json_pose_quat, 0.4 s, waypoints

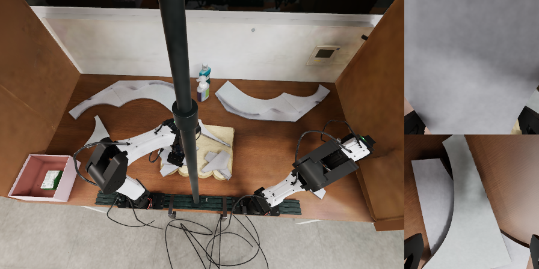R 173 -549 75, 2 -2 -100, -56 -83 1, 83. L 184 85 88, 0 1 -100, 94 -34 -1, 75. Camera -147 -30 916, 48 3 -87, 5 -100 -1
{"right": {"position": [0.173, -0.549, 0.075], "rotation": [0.007, 0.956, -0.295, 0.012], "gripper": 0.083}, "left": {"position": [0.184, 0.085, 0.088], "rotation": [0.005, -0.817, -0.576, -0.001], "gripper": 0.075}}

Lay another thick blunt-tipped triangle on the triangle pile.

{"right": {"position": [0.179, -0.546, 0.060], "rotation": [0.002, 0.962, -0.273, -0.003]}, "left": {"position": [0.185, 0.083, 0.091], "rotation": [0.001, -0.817, -0.576, 0.002], "gripper": 0.034}}
